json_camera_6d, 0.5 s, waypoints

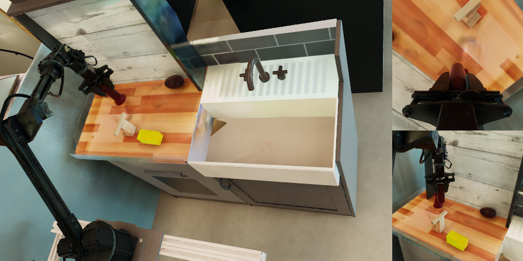R -251 -119 950, 43 41 80, -78 62 11, 26. Camera 792, -43 -41 -80
{"arm": {"position": [-0.251, -0.119, 0.950], "rotation": [0.455, 0.671, -0.586, -0.777, 0.620, 0.106], "gripper": 0.026}}

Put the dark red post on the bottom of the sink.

{"arm": {"position": [-0.249, -0.125, 0.931], "rotation": [0.447, 0.681, -0.581, -0.783, 0.612, 0.115], "gripper": 0.000}}
